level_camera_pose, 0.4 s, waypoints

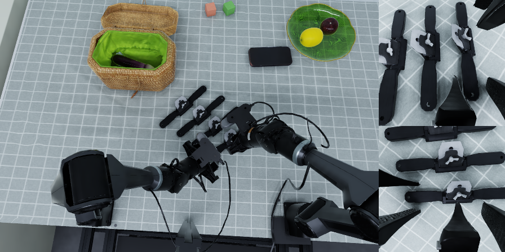R 162 818 220, -15 96 24, 82 -2 58, 34. L 75 857 172, 54 73 41, 61 -1 -79, 45. Camera 878, 0 95 30, 100 0 0
R540704305485596524582498558034 L519714293554573541561499421045

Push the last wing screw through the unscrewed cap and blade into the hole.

R545700304486596523581498559035 L516706291559568542560497420046
